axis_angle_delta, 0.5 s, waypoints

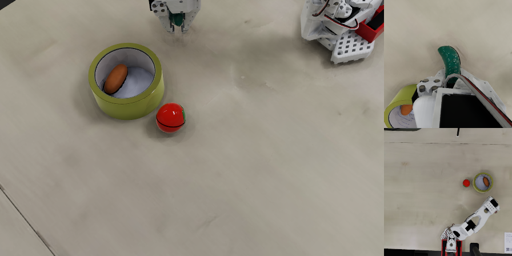R 161 -167 25, 0 -1 -100, -77 64 0, 10. Camera 414 169 530, -29 -34 -89, -74 67 -2

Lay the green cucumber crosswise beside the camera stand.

position: 0.1 0.2 -0.6; rotation: 0.52 0.50 -0.70 0.7; gripper: 2.5
